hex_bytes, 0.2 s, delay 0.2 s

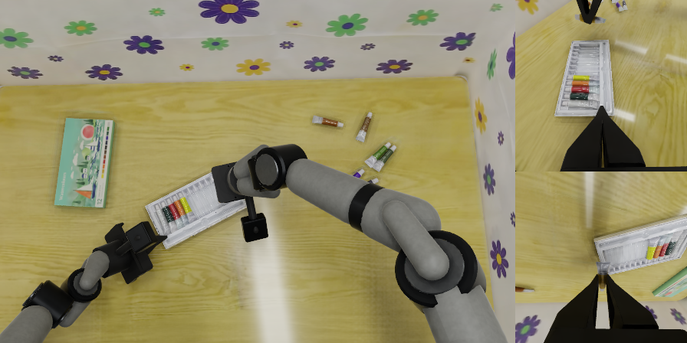R -41 1015 211, -15 98 15, -96 -11 -25, 12. L -191 1056 105, 68 63 37, 47 1 -88, 0. Camera 1081, 0 97 22, 100 0 0

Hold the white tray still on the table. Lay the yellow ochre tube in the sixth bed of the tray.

80F8D28487C4827791EF780280A802800800800FFF
